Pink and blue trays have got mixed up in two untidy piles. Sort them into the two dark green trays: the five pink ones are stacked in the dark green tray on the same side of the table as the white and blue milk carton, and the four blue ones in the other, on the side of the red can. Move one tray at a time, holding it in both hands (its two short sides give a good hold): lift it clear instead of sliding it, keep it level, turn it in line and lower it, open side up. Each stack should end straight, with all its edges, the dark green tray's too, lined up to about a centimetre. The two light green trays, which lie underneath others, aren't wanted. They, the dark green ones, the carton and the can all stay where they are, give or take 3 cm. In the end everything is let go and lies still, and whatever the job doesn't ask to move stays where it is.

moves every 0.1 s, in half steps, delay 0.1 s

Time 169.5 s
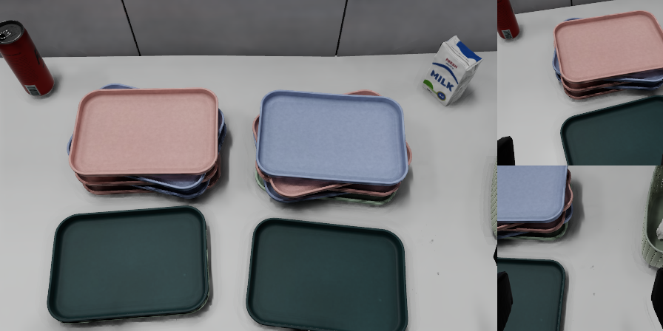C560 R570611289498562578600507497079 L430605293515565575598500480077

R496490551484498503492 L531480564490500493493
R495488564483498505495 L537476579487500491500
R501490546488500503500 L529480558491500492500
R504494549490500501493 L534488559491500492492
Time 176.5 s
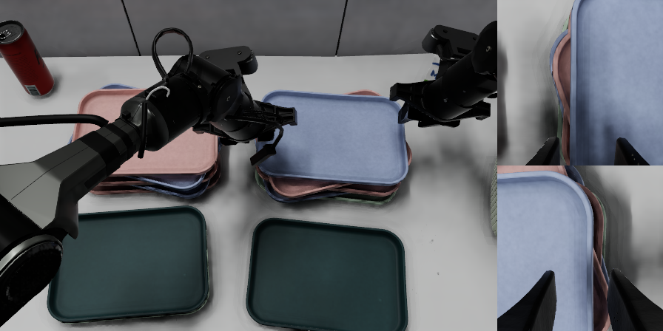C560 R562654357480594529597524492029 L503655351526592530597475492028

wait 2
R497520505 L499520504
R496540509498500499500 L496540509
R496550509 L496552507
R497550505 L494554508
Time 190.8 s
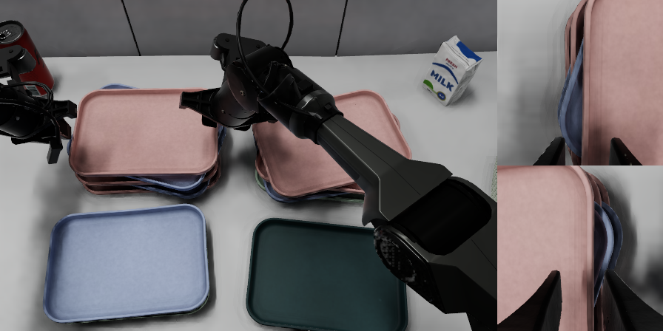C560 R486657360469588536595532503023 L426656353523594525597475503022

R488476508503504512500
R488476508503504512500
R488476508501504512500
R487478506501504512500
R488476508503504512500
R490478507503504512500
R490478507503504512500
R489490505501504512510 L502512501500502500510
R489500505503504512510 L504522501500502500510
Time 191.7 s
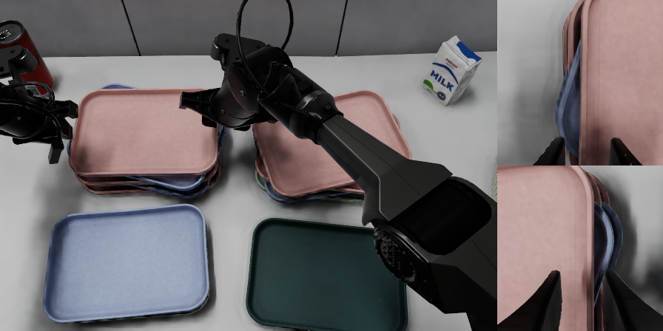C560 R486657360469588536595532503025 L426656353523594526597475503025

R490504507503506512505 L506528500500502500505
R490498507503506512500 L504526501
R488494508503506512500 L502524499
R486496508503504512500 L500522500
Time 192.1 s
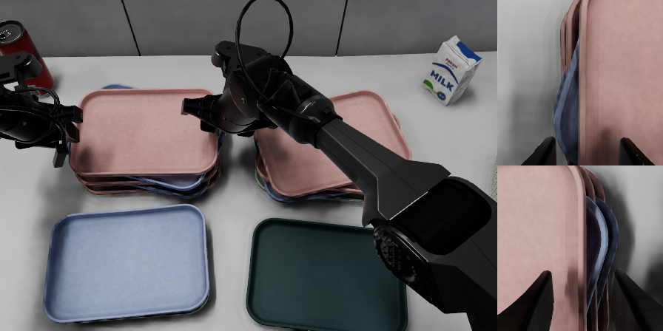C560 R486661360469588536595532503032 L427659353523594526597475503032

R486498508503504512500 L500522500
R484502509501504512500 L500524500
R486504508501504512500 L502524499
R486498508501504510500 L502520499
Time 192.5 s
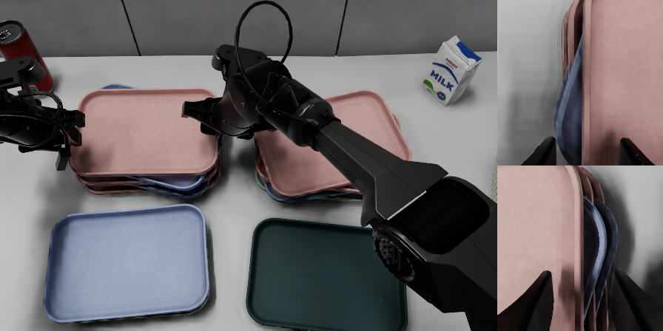C560 R486663360469588537595532503032 L427661353523594526597475503032

R488490508503504510500 L500514500
R488484510503506512500 L500508500
R488480508503506512500 L500506500
R488480508503506512500 L500506500
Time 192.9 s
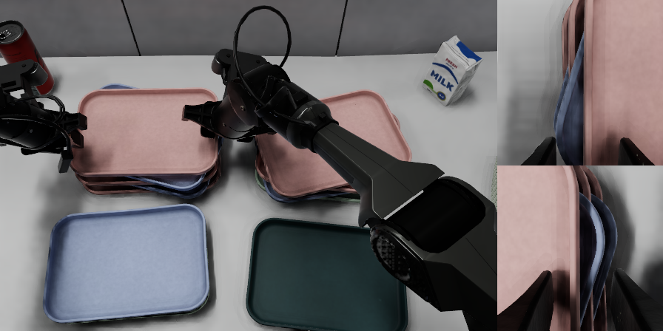C560 R486665360469588536595532503032 L428663353524594526597475503032

R488480508503506512500 L500506500
R488480508503506512500 L500506500
R488480508503506512500 L500504500
R488480508503506512500
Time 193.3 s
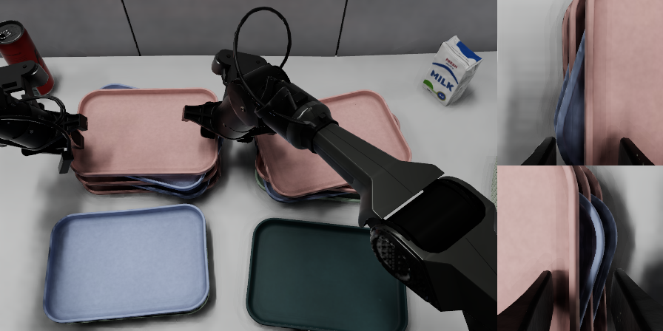C560 R486665360469588536595532503032 L428663353524594525597475503032

R488478508503506512500
R488478508503504512500
R488478508503504510500
R488478508503506510500
R488478508503506512500
R490478507503506512500
R490478509503504510500
R488478508503504510500
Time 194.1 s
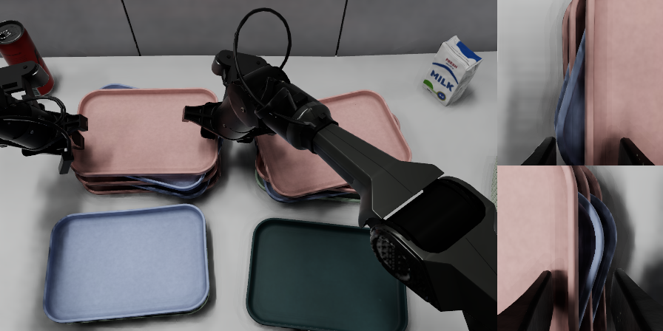C560 R486665360469588537595532503032 L428663353524594525597475502032

R488476508503506512500
R488476508503506512500
R488476508503506512500
R488476508503506512500
R488476508503504512500
R490478507503504510500
R493480504502502508500
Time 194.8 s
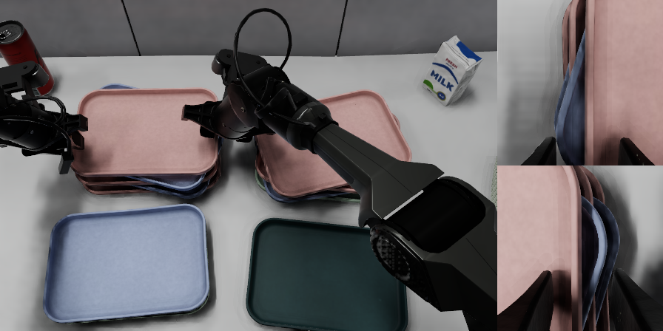C560 R485665361468587537594534502032 L428663353524594525597475502032

R495482504502502506500
R495482506502502506500
R495484506
R495482506
R495484506 L501502502
R497486505
R497484505502502506494 L501502502500500500494
R497484505502502506494 L500500500500500500494
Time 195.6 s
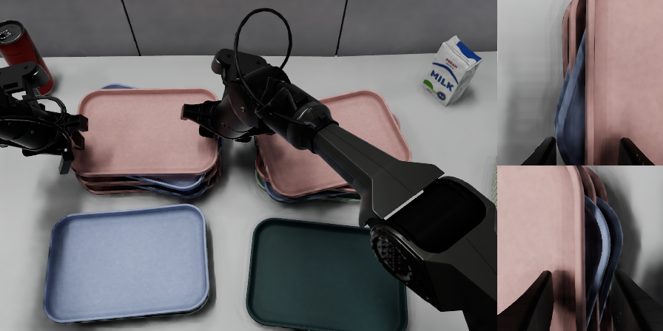C560 R485665361467587537594534502031 L428664353524594525597475502031

R497484505501502504489 L500500500500500500489
R497486505501502504489 L500500500500500500489
R497484505501502504489 L500500500500500500489
R495484506502502506490 L500500500500500500490
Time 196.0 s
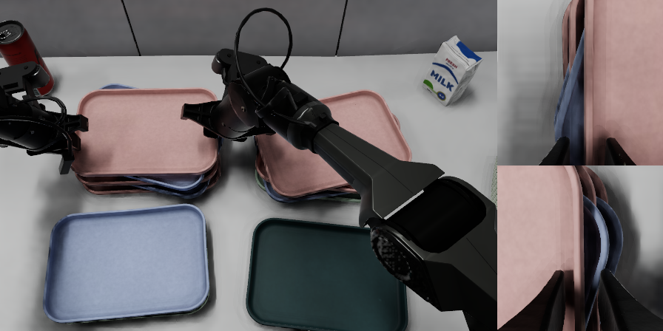C560 R485665361467587537594535502017 L428664353524594525597475502016

R495484504502502506492 L500500500500500500492
R495486504501502504494 L500500500500500500495
R495486504501502504495 L500500500500500500495
R495486504501502504496 L498500501500500500495
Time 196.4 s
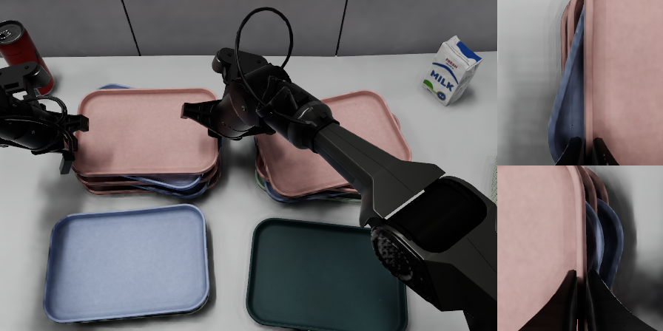C560 R485664361467587537594535502005 L428664353524594525597475502005

R497486503
R497488503 L498500501500500500504
R497466503501502504504 L498480501
R497446503 L500460500
R507434494 L508446491
R515426487 L516438483
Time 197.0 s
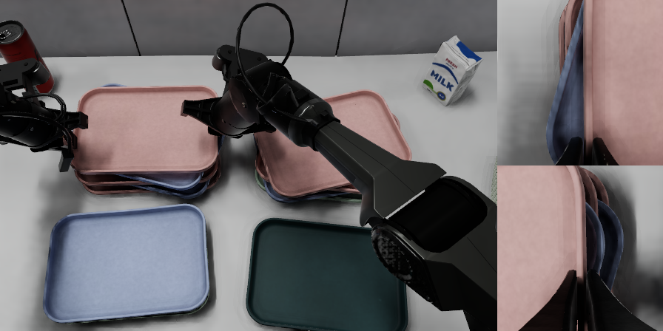C560 R485662361467587537594535501005 L428662353524594525597475502004

R535442471 L536454467
R552462456 L554474455
R555478453 L557490452500500500500
R558486454503502503500 L557496452502502501500
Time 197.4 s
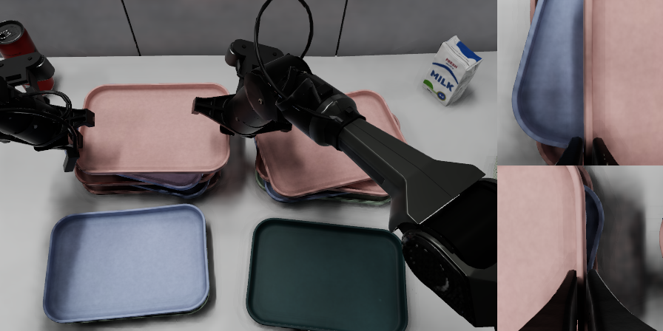C560 R492656355468587537594534500005 L435656348525594524597474501004

R557486452506504505500 L558496454
R561486451506504505500 L561494453502502501500
R541484468506502505500 L543494467
R541484468506502505500 L541496468
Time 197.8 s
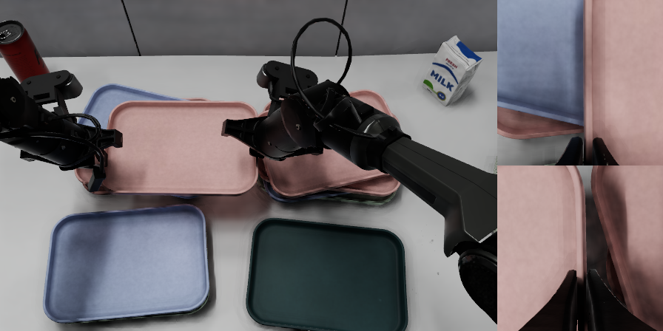C560 R502656346469588537594534497005 L445656340525594523597475499004

R545484462506502505500 L547496461504500501500
R557486452506502505500 L557498452502502501500
R541486468506502505500 L540498466
R541486468506502505500 L541496468
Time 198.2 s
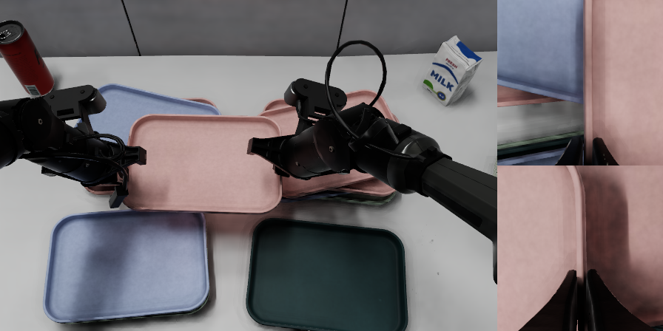C560 R511657338470588537594534496005 L454656333525594522597475497004

R545486462506502505500 L546496464504500499500
R557486452505504503500 L558498454
R541486468505502503500 L541498468504500499500
R541486468506502505500 L541498468504500501500
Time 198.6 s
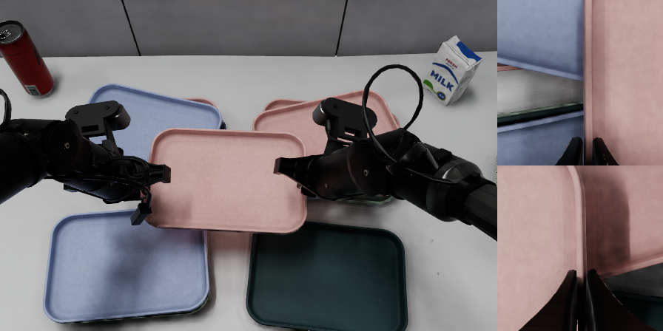C560 R520657331470588538594534494005 L462656327526594522597475495004

R545488462506504505500 L546498464502502501500
R556488450506504505500 L556498457
R540488466506504505500 L539498468
R540488466505502503500 L541500468502500499500
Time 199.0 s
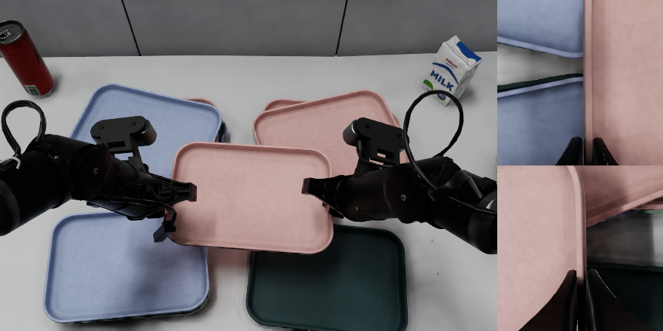C560 R529657323471588539593535492004 L471656321526594521597475492004

R546488464505504503500 L545500462
R557488452505504503500 L556500455502500499500
R540488466505502503500 L540500466
R540490466505502503500 L540502466
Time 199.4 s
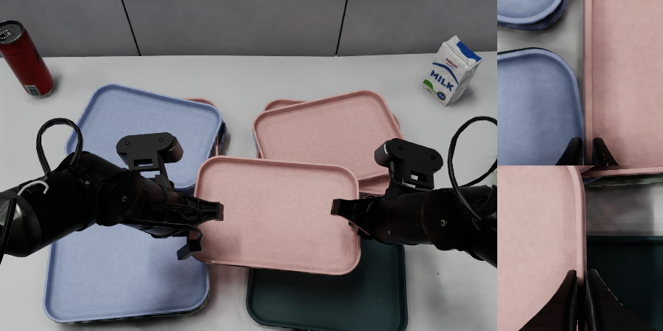C560 R537657316472588539593534490004 L480656314527594521596475490004

R547490461505502503500 L545502462502500499500
R556492450 L557502452
R539492464 L539504464
R541498463501502504500 L541508463
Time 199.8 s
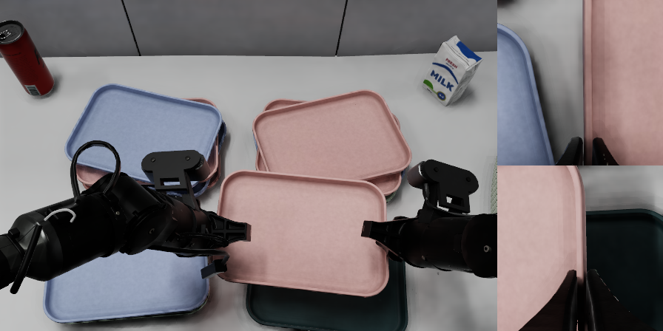C560 R546656308472587541593535489004 L488656308527594522596475489004

R549500459 L549512459
R547502460 L547512461500498500500
R533520470 L533530472
R518532482 L518544484
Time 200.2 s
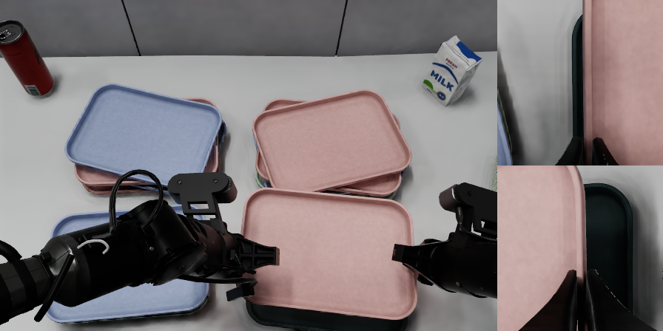C560 R554658302472587541593535489005 L496657301528594521596474488004

R512538490 L512550490
R505532494 L505546494
R499528498 L499540498
R496524499 L496536499
